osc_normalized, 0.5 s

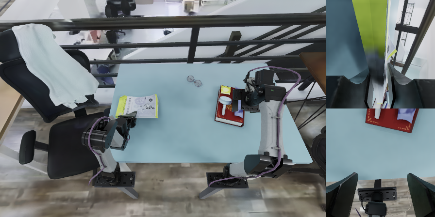R 271 -341 276, 47 -3 -88, -6 -100 0, 82. L 377 223 59, 95 -4 -30, 30 -1 95, 20. Camera -181 30 974, 55 1 -84, 1 -100 -1

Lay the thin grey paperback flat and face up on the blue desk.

[0.000, 0.000, 0.000, 0.000, 0.000, 0.000, -0.90, -0.030, 0.007, -0.105, 0.024, 0.476, -0.002, 0.04]
